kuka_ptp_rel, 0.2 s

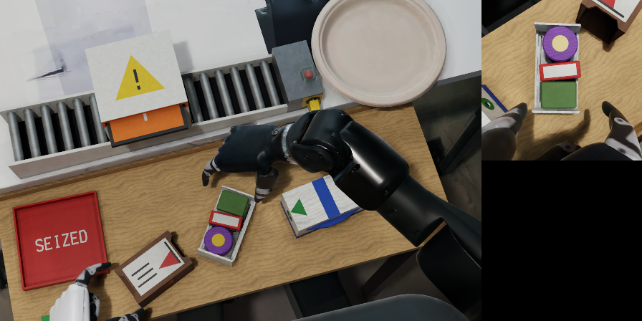R joints -53 -13 34 29 -36 -15 48, 436 34 16, -32 21 -92, 48 88 4, 71, tips -19 68 179, -18 155 186, -23 86 125, -40 84 125, -57 84 117. L joints 6 1 20 -26 44 8 -46, 323 216 -1, 40 -78 -48, 89 45 1, 76, tips 21 78 170, 21 171 173, 26 105 118, 46 107 114, 62 108 107. Camera 123 74 1121, 31 -5 -95, -17 -99 0

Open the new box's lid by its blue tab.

R: PTP_REL {A1 6.82, A2 -3.33, A3 -0.11, A4 -12.48, A5 -1.42, A6 4.61, A7 -5.78}
R: GRIP(70.5)
L: PTP_REL {A1 0.00, A2 -0.01, A3 0.07, A4 0.02, A5 0.04, A6 -0.05, A7 -0.03}
L: GRIP(81.7)
